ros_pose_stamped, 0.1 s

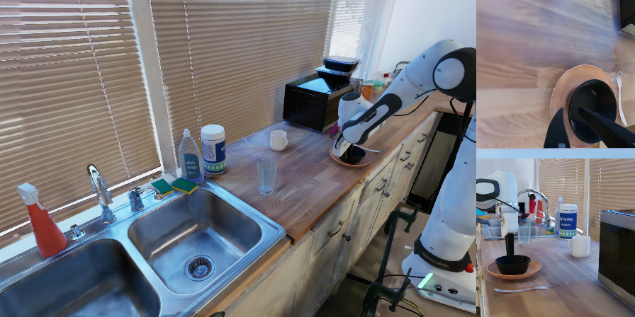R 376 -361 242, -6 -30 -95, -18 -93 31, 33. Camera 200 789 878, 49 -70 -52, -82 -57 -1
pose: {position: {x: 0.3759, y: -0.3608, z: 0.2421}, orientation: {x: 0.983, y: -0.094, z: -0.017, w: 0.156}}
gripper: {position: 0.0328}

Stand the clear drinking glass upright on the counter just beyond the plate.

pose: {position: {x: 0.3806, y: -0.3643, z: 0.2420}, orientation: {x: 0.983, y: -0.099, z: -0.014, w: 0.157}}
gripper: {position: 0.0335}
